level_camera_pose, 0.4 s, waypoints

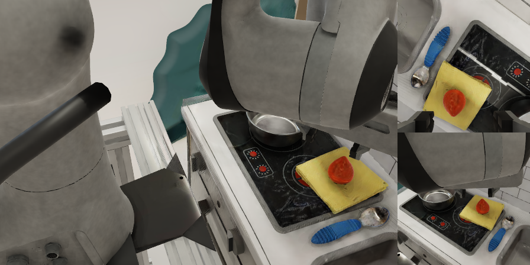R 195 419 410, 17 98 9, -81 8 58, 57. Camera 521, 0 70 72, 100 0 0
R549605352517598509419508558057

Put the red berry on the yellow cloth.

done
